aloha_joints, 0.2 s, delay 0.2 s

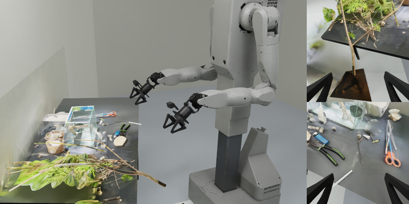R joints 5 -9 1 96 1 -41 1, 594 -282 157, 76 -7 -64, 4 -99 15, 89. L joints -5 8 -1 -99 -1 40 0, 603 275 185, 80 7 -60, -2 -99 -15, 89. Torso joints -135. Base. Camera 1271 1641 887, -37 -86 -34, -92 39 0
[-0.090, 0.139, -0.014, -1.720, -0.013, 0.707, -0.003, 0.99, 0.095, -0.153, 0.015, 1.681, 0.014, -0.719, 0.009, 0.99, -0.135, 0.000, 0.000, 0.000]

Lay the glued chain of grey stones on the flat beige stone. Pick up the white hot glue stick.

[-0.090, 0.139, -0.014, -1.720, -0.013, 0.707, -0.003, 0.99, 0.095, -0.153, 0.015, 1.681, 0.014, -0.719, 0.009, 0.99, -0.135, 0.020, -0.003, 0.001]
